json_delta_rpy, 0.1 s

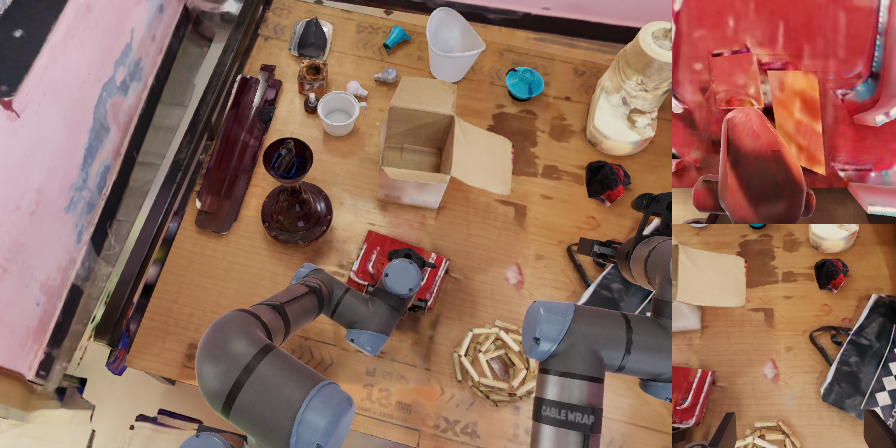R 462 -371 473, 47 -2 -88, -3 -100 0, 87. L 448 -43 7, 14 -1 -99, -8 -100 0, 87. Camera -4 -2 1363, 42 10 -90, 22 -97 0

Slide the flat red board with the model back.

{"right": {"grip": 1.00}, "left": {"position": {"x": 5.9, "y": -0.4, "z": -0.1}, "rotation": {"roll": 0.1, "pitch": 0.0, "yaw": 0.4}}}
